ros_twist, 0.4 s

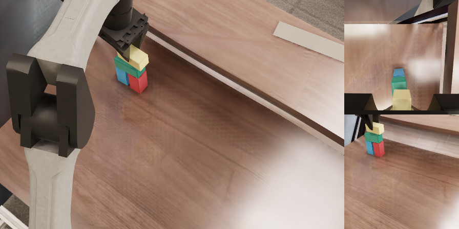R 416 156 123, 4 22 -98, 100 -2 4, 25. Camera 56 -212 834, 37 27 -89, 59 -80 0

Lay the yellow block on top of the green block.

twist: {linear: {x: 0.000, y: -0.001, z: 0.000}, angular: {x: 0.00, y: 0.00, z: 0.00}}
gripper: {position: 0.000}
